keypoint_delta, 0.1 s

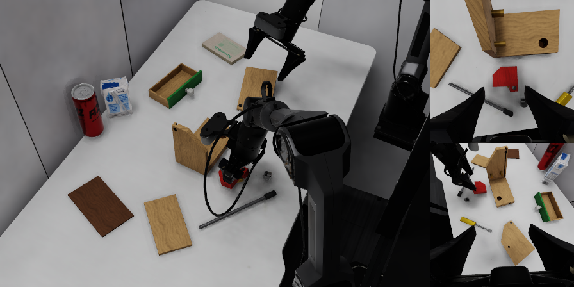R 118 862 968, -45 78 -44, -69 1 72, 100. L 46 957 729, -19 98 12, 54 0 84, 76. Camera 1023, 0 77 64, 100 0 0

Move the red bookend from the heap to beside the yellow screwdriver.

R500500500499500500499500500 L499501500502499505497499497
